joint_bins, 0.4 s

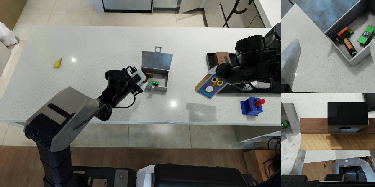R joints 14 112 -96 47 4 37, 405 -216 165, 38 20 -91, -31 -90 -32, 76. L joints -26 115 -45 -51 -3 31, 428 100 117, 79 -47 -40, -61 -67 -42, 87. Camera 72 74 691, 43 2 -90, 4 -100 0

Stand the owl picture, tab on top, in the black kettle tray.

118 118 156 91 110 96 92 154 138 107 151 114 127 209
